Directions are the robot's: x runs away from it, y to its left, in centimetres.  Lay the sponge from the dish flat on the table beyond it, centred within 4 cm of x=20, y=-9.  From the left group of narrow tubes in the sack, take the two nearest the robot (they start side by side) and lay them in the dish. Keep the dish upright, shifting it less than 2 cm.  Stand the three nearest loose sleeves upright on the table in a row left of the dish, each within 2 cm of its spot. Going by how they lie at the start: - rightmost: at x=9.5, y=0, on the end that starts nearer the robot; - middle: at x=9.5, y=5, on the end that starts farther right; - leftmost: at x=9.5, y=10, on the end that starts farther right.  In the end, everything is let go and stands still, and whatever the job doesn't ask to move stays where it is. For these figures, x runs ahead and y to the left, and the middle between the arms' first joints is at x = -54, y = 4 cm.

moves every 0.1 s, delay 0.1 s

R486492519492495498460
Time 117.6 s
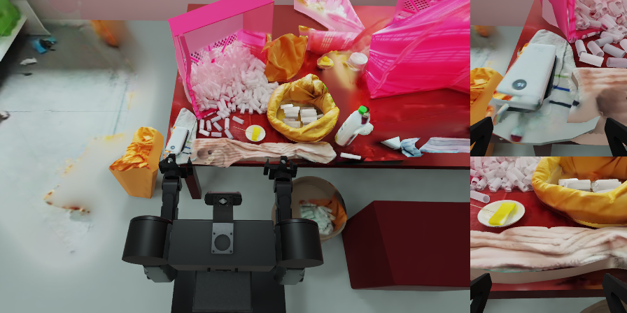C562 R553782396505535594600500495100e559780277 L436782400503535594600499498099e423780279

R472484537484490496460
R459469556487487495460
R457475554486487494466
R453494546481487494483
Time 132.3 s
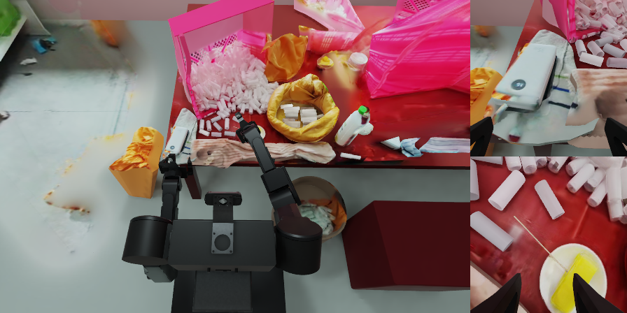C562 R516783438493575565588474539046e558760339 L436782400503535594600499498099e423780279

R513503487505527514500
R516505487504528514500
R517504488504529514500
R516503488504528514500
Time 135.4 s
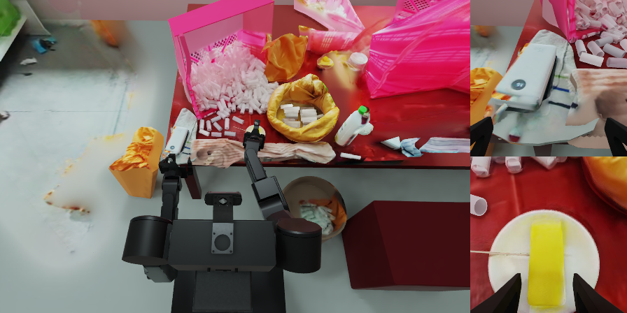C562 R529797437516568571598500478046e548766332 L436782400503535594600499498099e423780279

R500499505
R500499505499500500495
R500499505499500500495
R500498505500500500495
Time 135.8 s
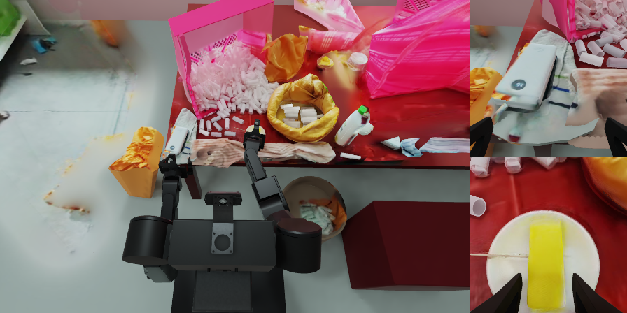C562 R529797438516568571598500478043e548766332 L436782400503535594600499498099e423780279

R500498503500500500495
R500499502500500500495
R500498502500500500495
R500499501500500500495
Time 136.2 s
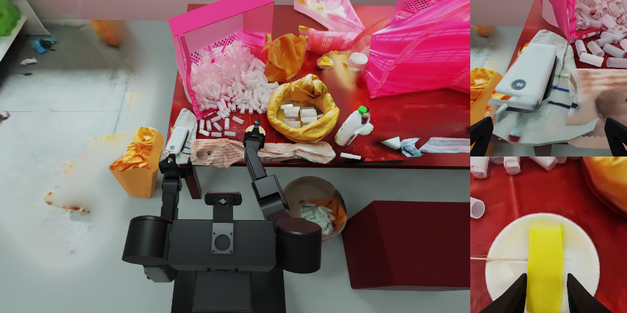C562 R529797439516569571598500478034e548766333 L436782400503535594600499498099e423780279

R500499501500500500495
R500500500500500500495
R500500500500500500495
R500500500500500500495
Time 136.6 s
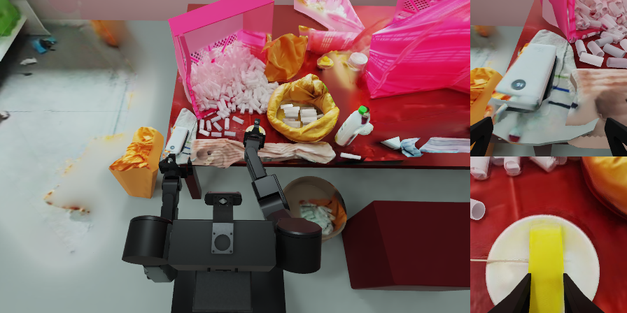C562 R529796439516569571598500478026e548765333 L436782400503535594600499498099e423780279

R500500500500500500495
R500500500500500500495
R500500500500500500495
R500500500500500500495
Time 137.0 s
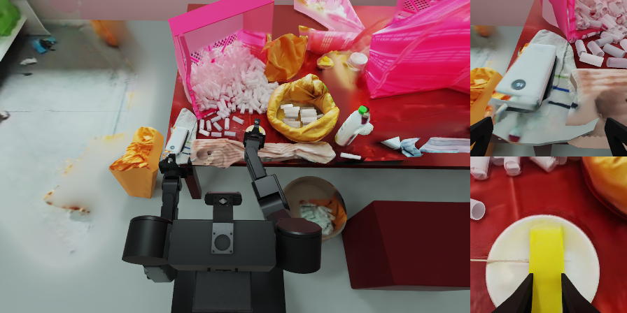C562 R529796439516569571598500478024e548765333 L436782400503535594600499498099e423780279

R500500500500500500509
hold
hold
hold
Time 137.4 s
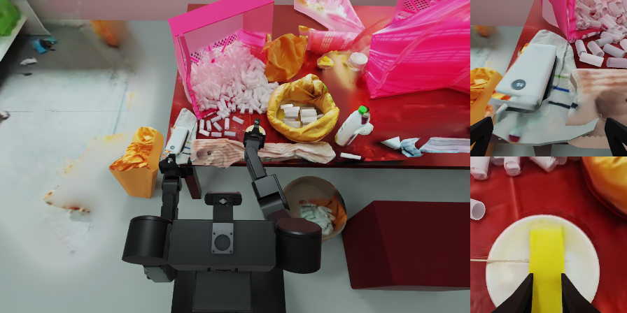C562 R529796439516569571598500479024e548765333 L436782400503535594600499498099e423780279

R500491502
R500482504
R500477514500498500500
R501477523500496500500
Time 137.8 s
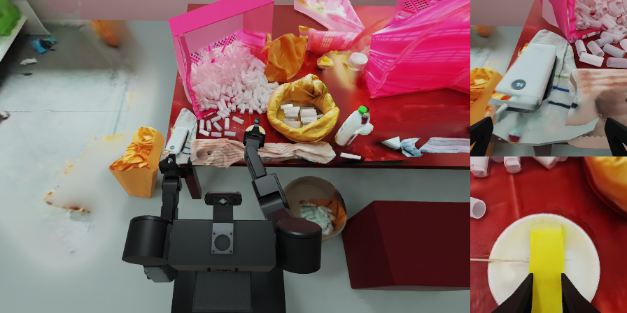C562 R529794440514571569598500480024e548763337 L436782400503535594600499498099e423780279

R505483533499496500500
R509496535495495500500
R510506523494497499500e506474526
R513508521495499499500
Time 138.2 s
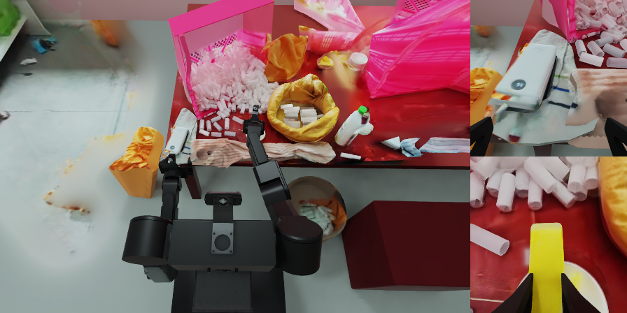C562 R527788452507572569599502488024e549754346 L436782400503535594600499498099e423780279

R510510520496498498500
R506509518495498499500
R504510513497499499500
R502514508
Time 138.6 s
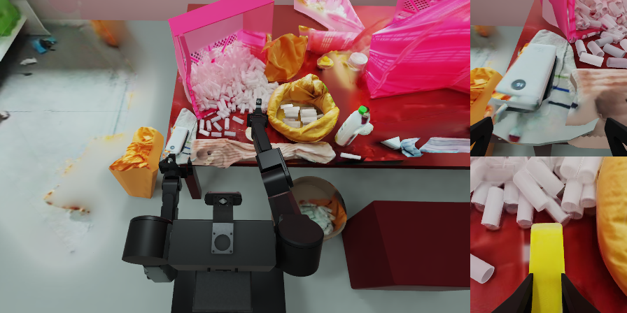C562 R532789460506574567600500491024e550744354 L436782400503535594600499498099e423780279

R498517502496500500500
R497515500497500501500
R499510501
R499509500
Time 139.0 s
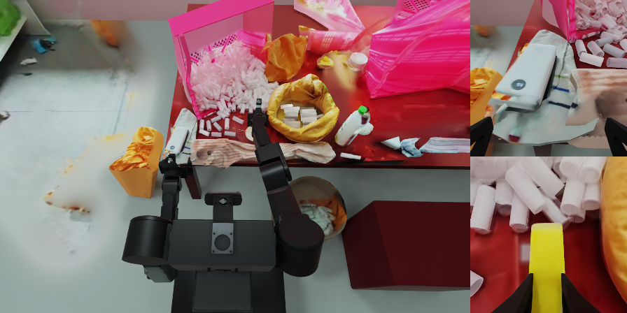C562 R533793462507575566600499491024e548739358 L436782400503535594600499498099e423780279

R497510499
R496509499
R496508499
R497505499
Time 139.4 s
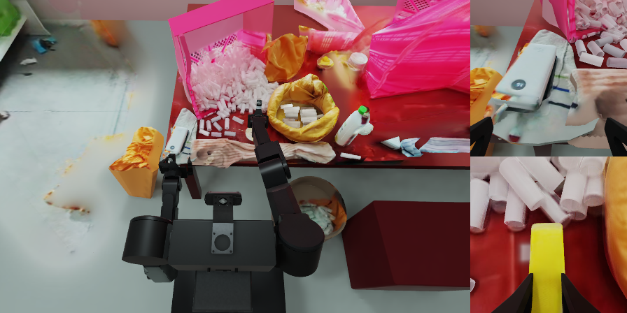C562 R533796463507575566600499491024e547736360 L436782400503535594600499498099e423780279

R497502498
R496501499
R496500500e499498501
R496501499
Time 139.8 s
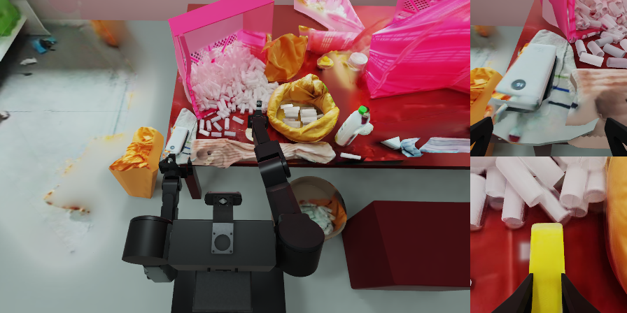C562 R533797462506576565600500491024e547735360 L436782400503535594600499498099e423780279

hold
hold
hold
hold
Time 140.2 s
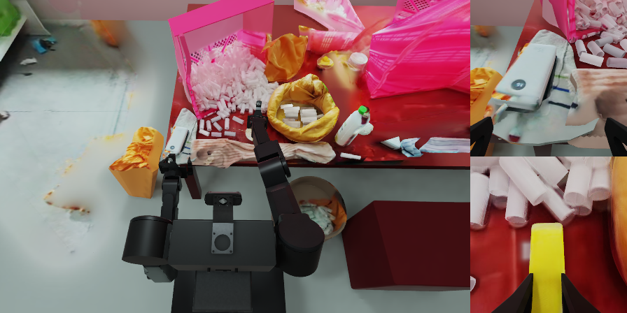C562 R532797462506576565600500491024e547735361 L436782400503535594600499498099e423780279

R499501499500500500515
R500501499499500500515
R499501500500500500509
hold
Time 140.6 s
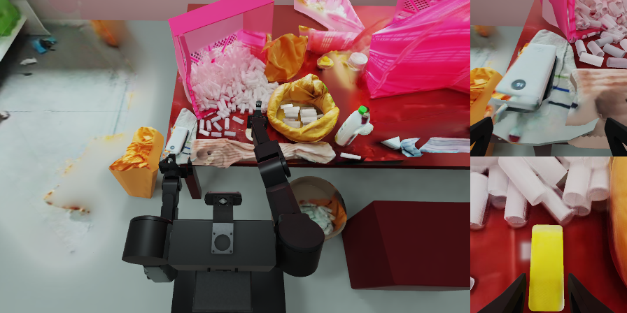C562 R532797462506576565600499491037e547735361 L436782400503535594600499498099e423780279

hold
hold
hold
hold
hold
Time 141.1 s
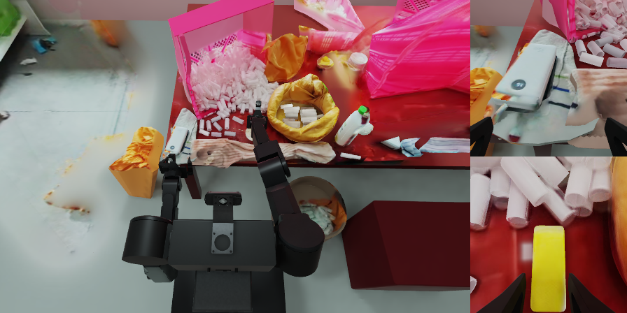C562 R532797462506576565600500491038e546735361 L436782400503535594600499498099e423780279

hold
hold
hold
hold
R501487496 L504492512494495492460
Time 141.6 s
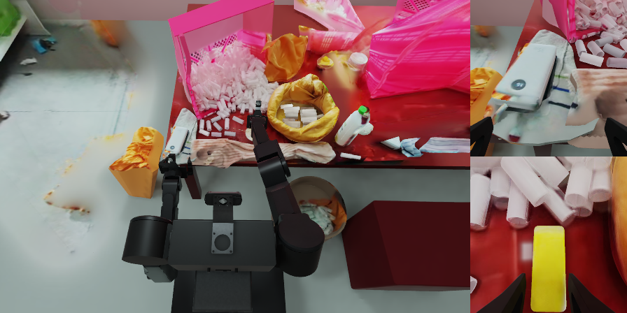C562 R532797462506576565600499491038e547736360 L436782400503535594600499498099e424780281

R501475492 L508485525487490483460
R501461486506497501500 L517471539490488478460
R513461477506497500500 L518471540491488479467
R521461463507496499500 L518488533487488480483e527493556
